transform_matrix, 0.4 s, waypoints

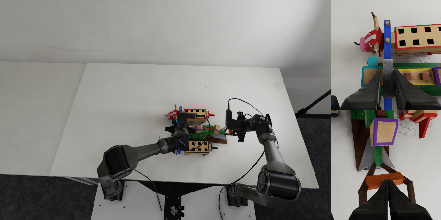R 301 -293 127, 30 16 -94, 95 -3 30, 0. L 304 -20 137, 64 -3 -77, -3 -100 1, 14. Camera -81 34 996, 48 3 -88, 4 -100 -1
right matrix: -0.017 0.954 0.298 0.301 0.987 -0.031 0.157 -0.293 0.159 0.297 -0.942 0.127; gripper: 0.000
left matrix: 0.767 -0.028 0.641 0.304 -0.016 -1.000 -0.025 -0.020 0.642 0.009 -0.767 0.137; gripper: 0.014

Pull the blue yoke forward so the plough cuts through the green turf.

right matrix: -0.015 0.960 0.281 0.300 0.985 -0.033 0.168 -0.291 0.171 0.280 -0.945 0.117
left matrix: 0.764 -0.017 0.645 0.305 -0.018 -1.000 -0.005 -0.007 0.645 -0.008 -0.765 0.142; gripper: 0.000
